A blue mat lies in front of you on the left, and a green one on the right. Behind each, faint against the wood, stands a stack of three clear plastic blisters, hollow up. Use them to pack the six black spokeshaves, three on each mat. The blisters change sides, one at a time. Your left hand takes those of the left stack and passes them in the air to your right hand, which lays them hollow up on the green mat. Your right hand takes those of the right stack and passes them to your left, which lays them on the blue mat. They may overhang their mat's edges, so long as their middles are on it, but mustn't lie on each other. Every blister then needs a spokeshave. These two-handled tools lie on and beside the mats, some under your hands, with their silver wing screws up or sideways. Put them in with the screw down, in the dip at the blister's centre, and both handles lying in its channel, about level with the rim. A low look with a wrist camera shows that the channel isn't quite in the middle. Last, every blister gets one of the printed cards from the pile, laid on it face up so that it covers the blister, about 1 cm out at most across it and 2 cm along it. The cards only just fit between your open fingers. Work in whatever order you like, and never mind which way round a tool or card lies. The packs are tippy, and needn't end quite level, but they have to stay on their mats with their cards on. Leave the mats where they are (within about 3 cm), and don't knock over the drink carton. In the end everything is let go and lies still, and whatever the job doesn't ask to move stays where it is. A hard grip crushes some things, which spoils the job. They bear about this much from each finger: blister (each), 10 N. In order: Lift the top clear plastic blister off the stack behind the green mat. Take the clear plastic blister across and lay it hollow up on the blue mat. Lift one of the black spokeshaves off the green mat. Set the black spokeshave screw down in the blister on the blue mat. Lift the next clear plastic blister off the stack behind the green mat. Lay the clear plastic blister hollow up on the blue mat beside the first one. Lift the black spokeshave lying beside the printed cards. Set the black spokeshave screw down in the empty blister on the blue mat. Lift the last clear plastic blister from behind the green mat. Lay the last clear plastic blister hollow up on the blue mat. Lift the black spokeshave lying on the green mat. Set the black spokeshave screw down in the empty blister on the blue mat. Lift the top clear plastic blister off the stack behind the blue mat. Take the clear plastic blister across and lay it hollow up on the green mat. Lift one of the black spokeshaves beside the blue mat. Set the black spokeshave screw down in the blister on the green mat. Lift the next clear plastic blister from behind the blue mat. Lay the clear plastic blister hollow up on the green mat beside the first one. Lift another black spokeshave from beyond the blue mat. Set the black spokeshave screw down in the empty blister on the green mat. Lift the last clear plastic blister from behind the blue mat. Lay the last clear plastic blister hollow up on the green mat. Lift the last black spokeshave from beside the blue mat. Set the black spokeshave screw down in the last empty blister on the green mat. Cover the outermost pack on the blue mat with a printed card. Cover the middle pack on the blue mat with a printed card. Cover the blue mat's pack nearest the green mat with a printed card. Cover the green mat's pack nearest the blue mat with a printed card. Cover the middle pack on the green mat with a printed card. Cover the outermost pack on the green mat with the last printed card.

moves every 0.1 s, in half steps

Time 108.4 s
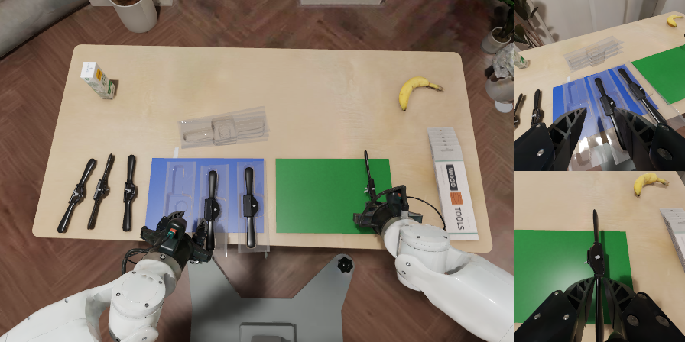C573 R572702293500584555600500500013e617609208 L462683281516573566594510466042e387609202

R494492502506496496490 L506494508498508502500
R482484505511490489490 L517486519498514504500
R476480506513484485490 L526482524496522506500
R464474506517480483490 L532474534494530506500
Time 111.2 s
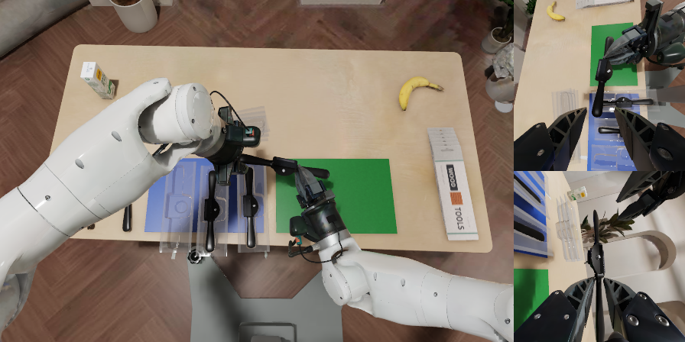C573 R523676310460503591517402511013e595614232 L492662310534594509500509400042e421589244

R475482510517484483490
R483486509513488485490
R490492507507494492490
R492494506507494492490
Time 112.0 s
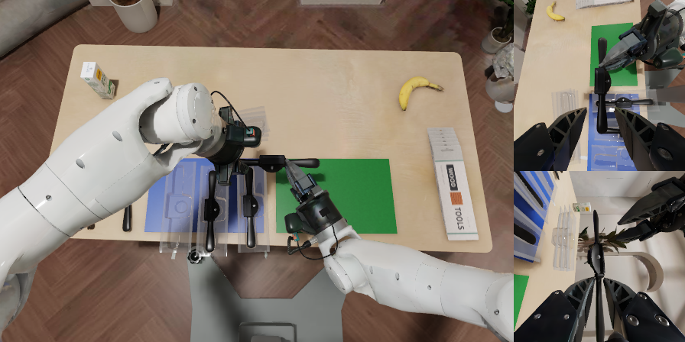C573 R516671312448497585504400499013e592611236 L492662310534594508500509400042e421588244

R492494505507494492490
R496496504504498494490
hold
hold
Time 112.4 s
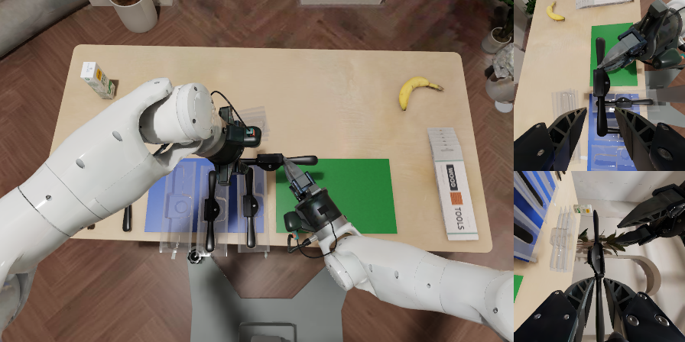C573 R515670313446497584501400497013e591610236 L493662310534594508500509400042e421589244

hold
R502504500
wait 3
L502506500
L504510500
L506518500498498500500
L508524501
L510526499500498500500
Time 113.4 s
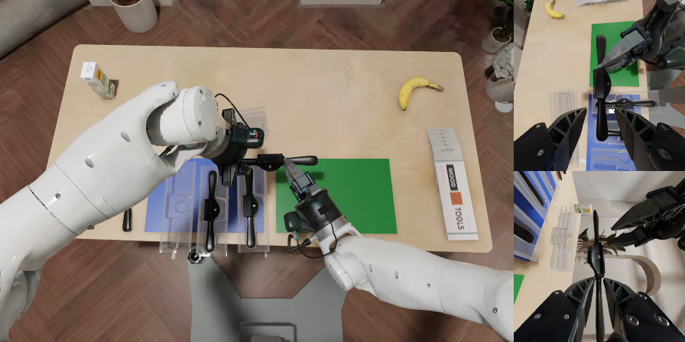C573 R515670313447497584500400497013e591610236 L494665311534594509501509400042e422590245

L508524499
L508518497498498498500
L508514499
L506512500
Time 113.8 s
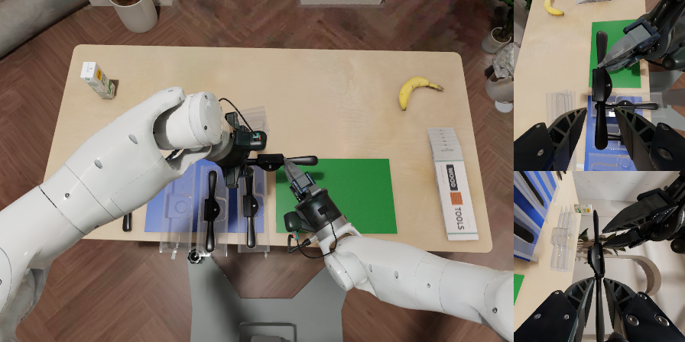C573 R515670313447497584500400497013e591610236 L495669311534594509502508400042e423592245

L504512500
L504510500
L504510500
L506510500
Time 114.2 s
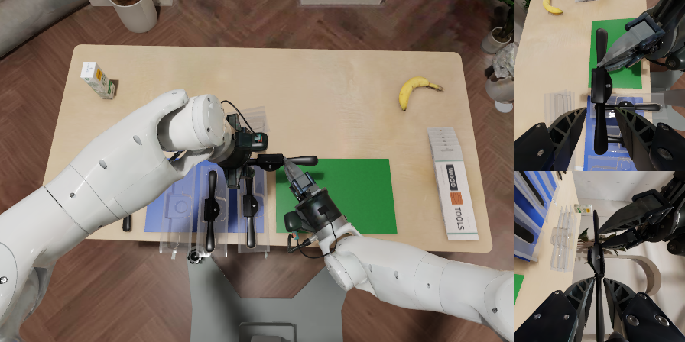C573 R515670313447497584500400497013e591610236 L495670311534594509502508400042e424593246

L504506500
hold
hold
hold
L500502500500500500460
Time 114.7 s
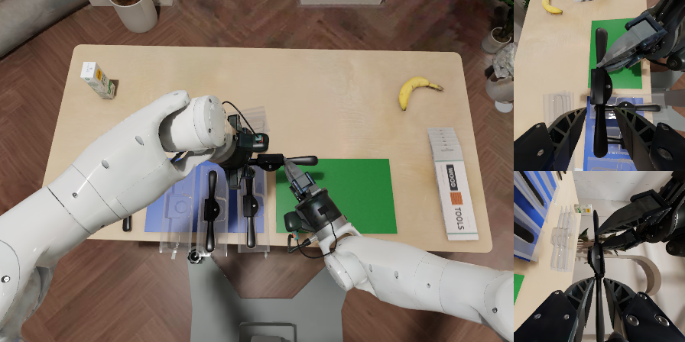C573 R515670313447497584500400497013e591610236 L496671311534594508502508400035e424593246

L500500500500500500460
L500500500500500500473
L500500498500500500479
L500500500500500500479
L502500500500500500479
L500500500
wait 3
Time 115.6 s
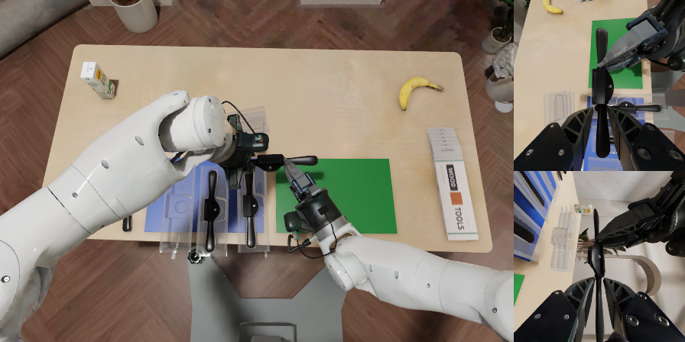C573 R515670313447497584500400497013e591610236 L496671311534594509502508400022e424593246

R500500500500500500530
R500500500500500500530
R500500500500500500523 L500500500500500500480
R500500500500500500505 L500500500500500500482
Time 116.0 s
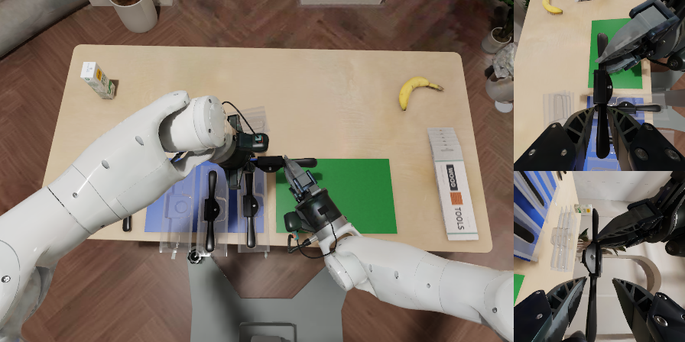C573 R515670313447497584500400497041e591610236 L496671311534594509502508400019e424593246

L500500500500500500482
L500500500500500500482
hold
R502500498
R504500494
R511500483 L500496500
R518502473 L500494500
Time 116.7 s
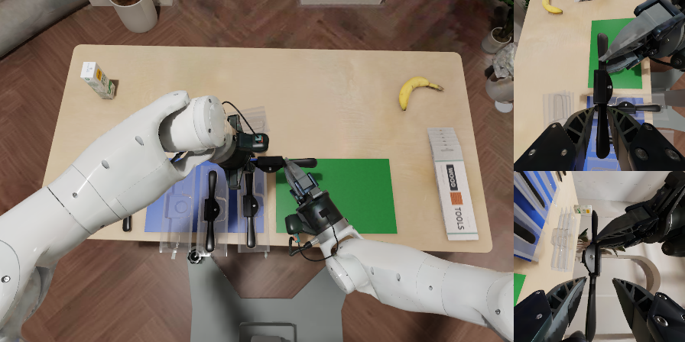C573 R516670310446497584501400497041e592609235 L496671311534594508502508400019e423593246

R528500468492500499500 L496484496500498500490
R534498468486500499500 L492478495500494500490
R539490475478502499500 L481480489500484498490
R539488483470502498500 L473486486500476498490
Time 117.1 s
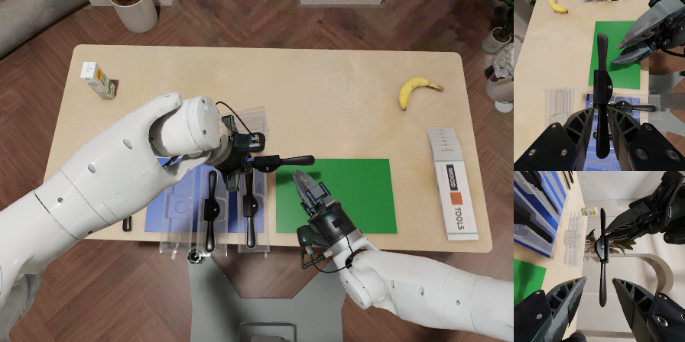C573 R523671304447509584499401511041e599603231 L493668309534594511511508401019e420593243

R539478489466502500500 L463504478500468498490
R540474491466502500500 L460516474500464498490
R540472491466502498500e546440443 L458526469498464498490
R540470493466502498500e544446439 L460524470498466498490
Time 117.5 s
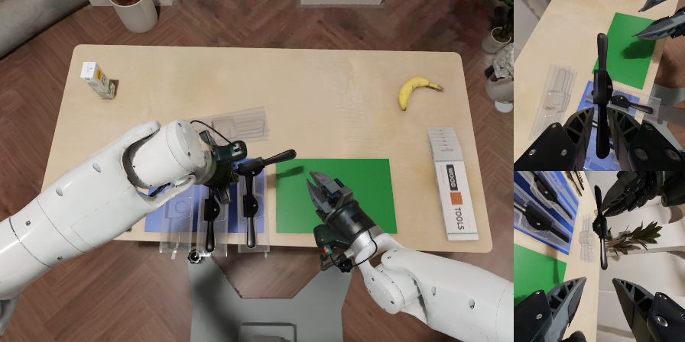C573 R530669301447534578498408538041e607590222 L485671304530593519537507407019e410597237

R540468495466504500500 L458526471498464498490
R540470495466504500500 L458526471498464498490e464518466
R538470494466502500500 L458526471496464498490e466508466
R538470494466502500500 L454524473498464500490
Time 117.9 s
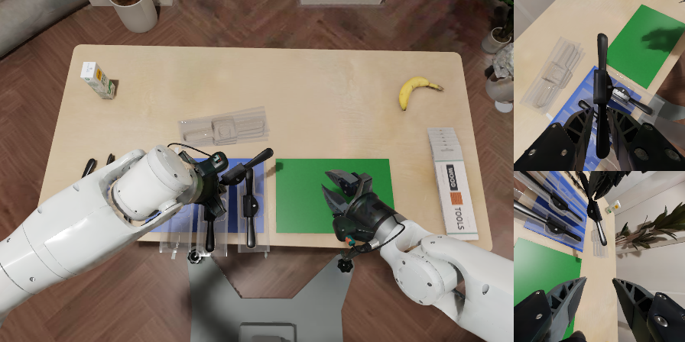C573 R537666299449555566498422563041e612581212 L476676299525593525561505421019e402601230

R538472496468504500500 L454524473498464498490
R540472497466504498500 L456526471498464498490
R540474495466502498500 L456526475500464498490e476496469
R540474497468502498500e503488486 L456526473498464498490e478488471
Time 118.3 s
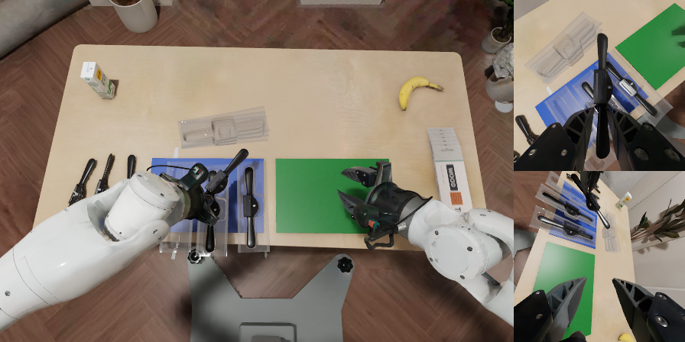C573 R545662296450571549498442582041e613575208 L467681293520593530580503440019e397604223

R534480496466502498500e496490498 L452524473498464500490
R530480498466504500500 L454522475500464500490
R522484501464502498500 L456526471498464500490
R518488501464502498500 L454528471498462498490
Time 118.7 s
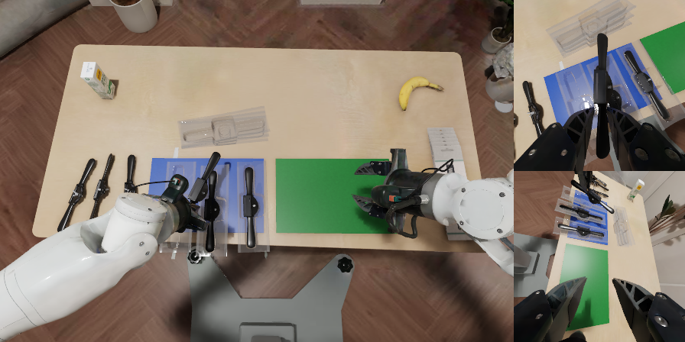C573 R550659294451582529500467594041e610573210 L458686288511593534593502464019e393604218

R512494501466500498500 L456526473498464498490
R508500499470500498500 L462522476498470500490
R504500502480500497500 L475514484498480500490
R506502500478502497500 L479512485498484500490
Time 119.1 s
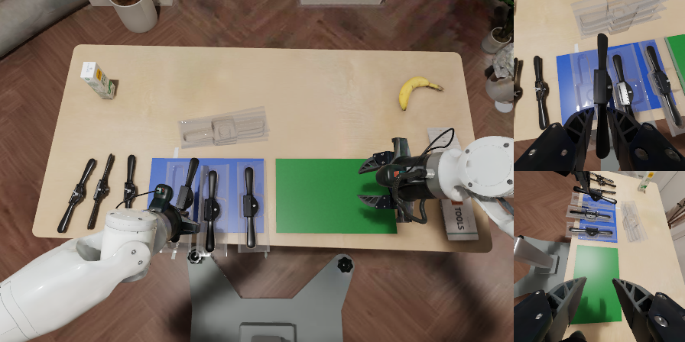C573 R552658294452587512500487599041e604571217 L451690284505594534599501483019e391605214

R506502496474502498500 L479512487500484500490
R506502500476500498500 L481512487498486500490
R502504500486500499500e489514519 L488506493498492500490
R500504502e500510506 L490504497500494500490
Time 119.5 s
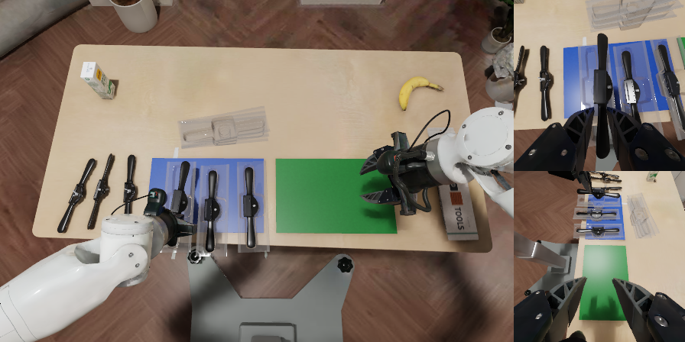C573 R553658294453588500501500600041e600572222 L448691282503594534600500491019e391605213

L488506495500490500490
L492506495500494500490
L492504495500496500490
L490504497500494500490
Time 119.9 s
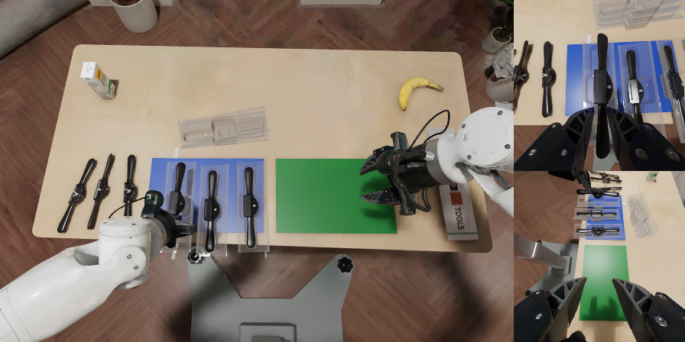C573 R553658294453588500501500600041e600572222 L447692282501594534600500496019e390605212

L490506495500492500490
L490506495500492500490
L492504497
L496500498
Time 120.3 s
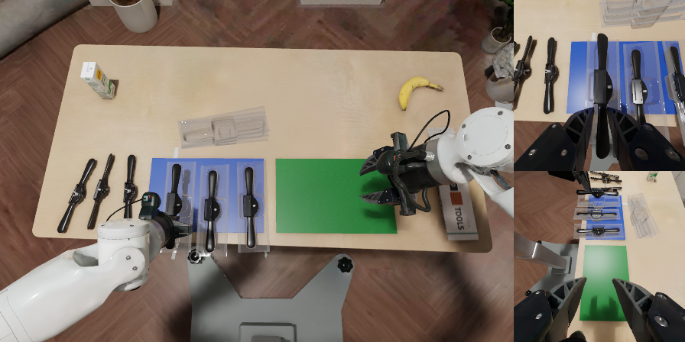C573 R553658294453588500501500600041e600573222 L446693281500594534600500500019e390605211

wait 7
L498504502500500496490
L498508504500500494490
L493516508501500490490
L495522510501502484490
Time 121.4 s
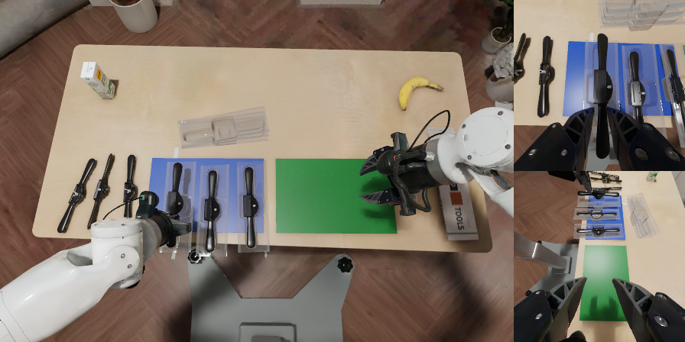C573 R553658294453588500501500600041e600573222 L446695282507593535600493499019e389605209

L490526507499500486490
L490524505499498492490
L494518502500500494490
L496514500
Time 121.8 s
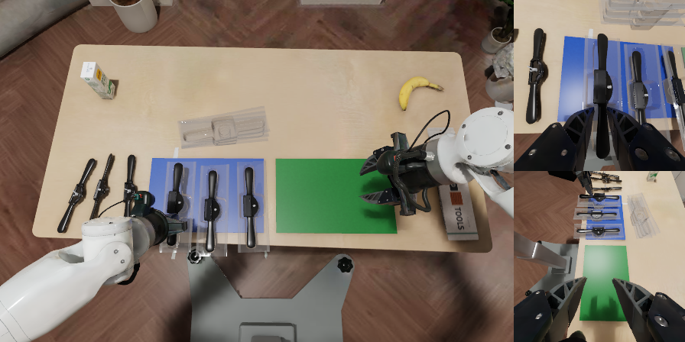C573 R553658294453588500501500600041e600573222 L445699283513593535599486499019e389606208

L496514500
L498514500
L500512500
L502512500
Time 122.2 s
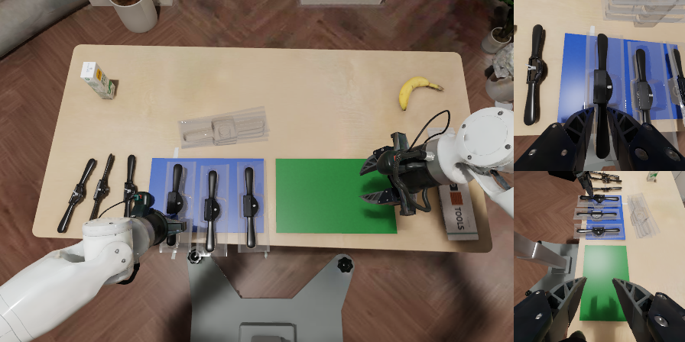C573 R553658294453588500501500600041e600573222 L444701283513593535599486499019e389606208

L502512500
L502508498
hold
hold
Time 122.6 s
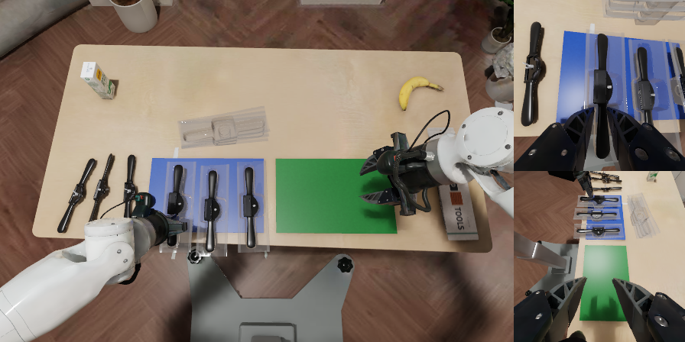C573 R553658294453588500501500600041e600573222 L444702283513593535599486499019e389607208

hold
L500500500500500500518
L502500500500500500518
L502500500500500500515
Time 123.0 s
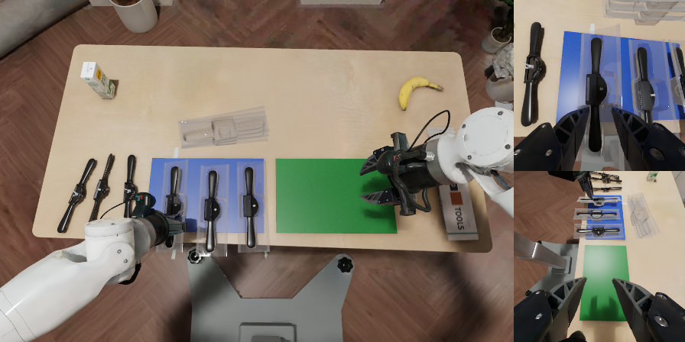C573 R553658294453588500501500600041e600573222 L444702283513593535599486499035e389607208

hold
hold
hold
hold
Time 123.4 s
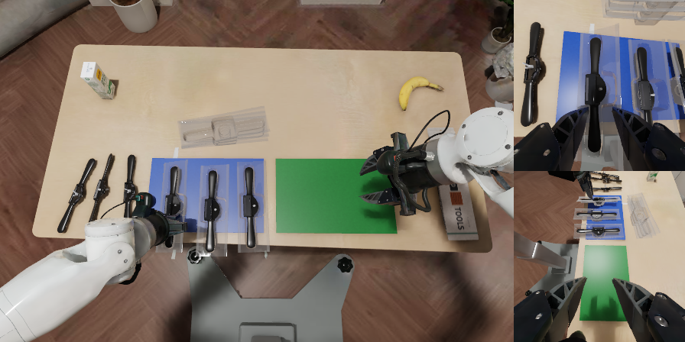C573 R553658294453588500501500600041e600573222 L444702283513593535599486499036e389607208

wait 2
L500492498
L500486496
L500470500500502500500
L500458500500504502500
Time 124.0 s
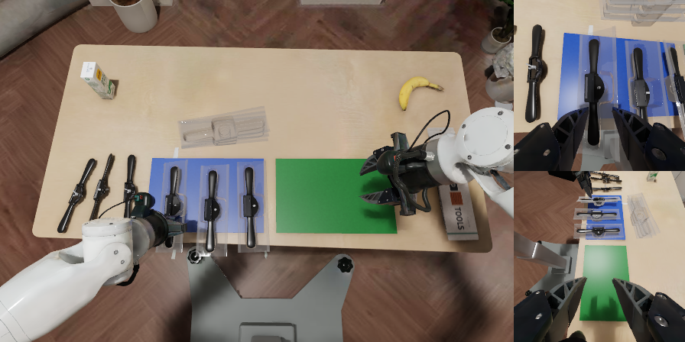C573 R553658294453588500501500600041e600573222 L445698282513593534599487498036e389606208

L505456516502514506500
L512462527503522508500
L515474543503528510500
L517484553503532512500
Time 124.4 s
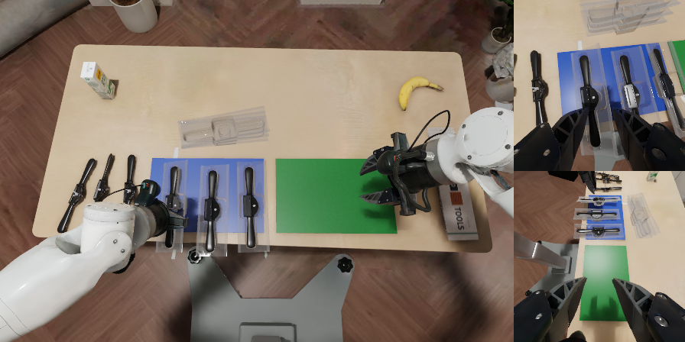C573 R553658294453588500501500600041e600573222 L447692288513594532598493480036e390605212

L516488557503534514500
L518486557503534514500
L516486557501534514500
L518488555501534514500
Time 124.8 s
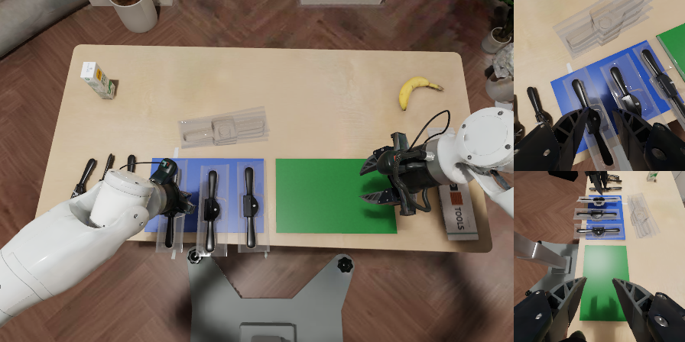C573 R553658294453588500501500600041e600573222 L451690299512595530589503455036e396604222

L516488557503534514500
L516488555501534514500
L513490553501532514500
L516488555501532514500e549458551
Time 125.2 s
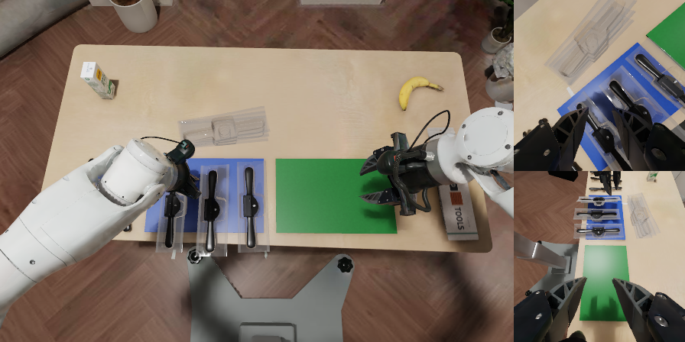C573 R553658294453588500501500600041e600573222 L456688309511596527574511434036e404602232

L514490555501534514500e555448551
L508484560503534516500
L508486556503532516500
L509488550503530514500
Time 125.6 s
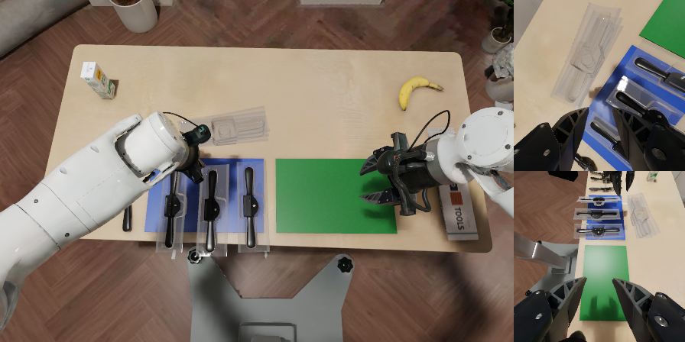C573 R553658294453588500501500600041e600573222 L460686320508596526554518417036e415594241

L504492534501520510500
L500494528501518510500e539478520
L502494528501520510500
L500492526503518510500
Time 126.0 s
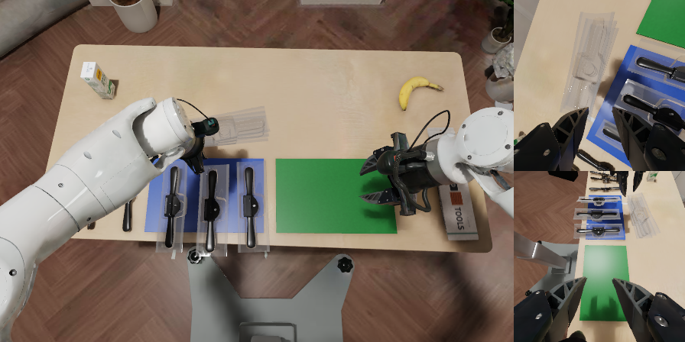C573 R553658294453588500501500600041e600573222 L462685326506597525539521410036e423590245

L497496516502510506500
L499498512500510506500
L501496514500516506500
L501496514500514506500
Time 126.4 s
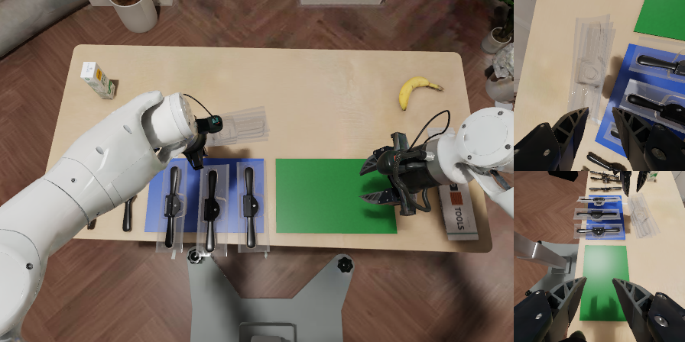C573 R553658294453588500501500600041e600573222 L462684328505597525529523407036e427589247

L497496512500510506500
L499498512500510506500
L499498512500510506500
L499498510500508504500
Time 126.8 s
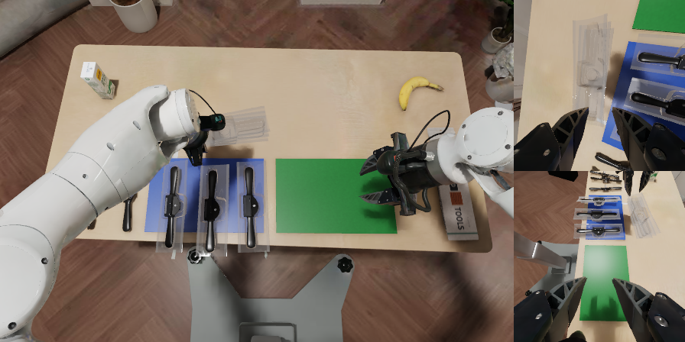C573 R553658294453588500501500600041e600573222 L463684330504597525522524405036e430589248

L498498506
L496500502
hold
L496502500
L496502500
L496502500
